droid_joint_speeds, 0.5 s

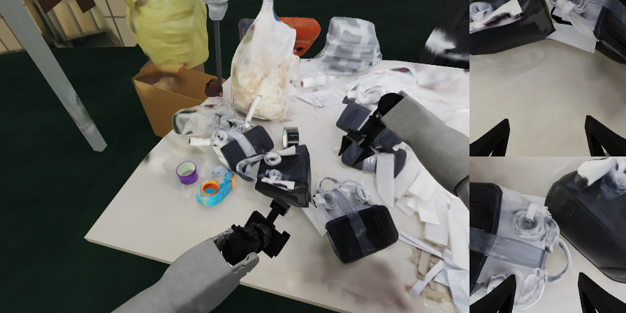R joints -55 -37 50 47 1 30 99, 681 -337 242, -27 41 -87, 84 55 0, 55. L joints 10 30 -49 -117 43 54 -21, 444 -52 208, 50 -47 -72, -68 -73 0, 67. Torso joints -205. Base. Head 0 49. Camera 159 60 855, 66 0 -75, -1 -100 0

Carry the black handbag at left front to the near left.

[0.00, 0.00, 0.00, 0.00, 0.00, 0.00, 0.00, 0.38, 0.00, 0.00, 0.00, 0.00, 0.00, 0.00, 0.00, 0.24, 0.000, 0.040, -0.028, 0.055, 0.00, 0.00]
